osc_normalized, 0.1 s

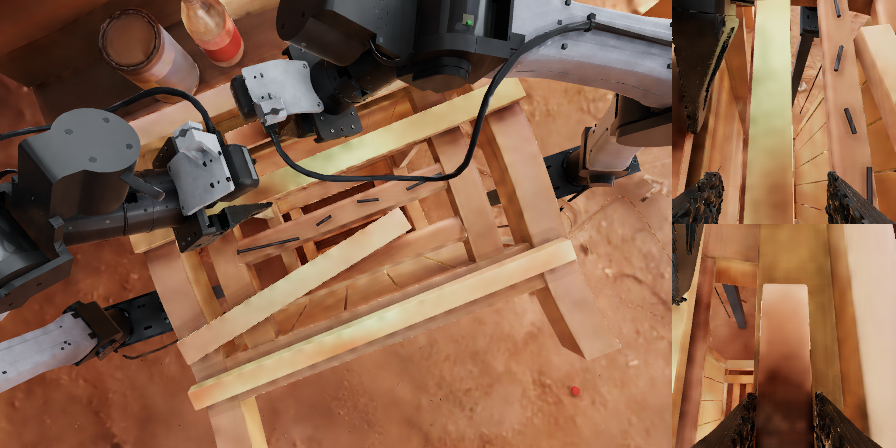R 168 27 286, 5 68 -74, 100 2 9, 30. L 99 79 322, -2 -75 -66, -100 -3 7, 51. Camera 0 3 811, 6 0 -100, -32 -95 -2

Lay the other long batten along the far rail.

[0.008, 0.012, 0.046, 0.027, -0.012, 0.002, 1.00, 0.000, 0.000, 0.000, 0.000, 0.000, 0.000, -0.12]
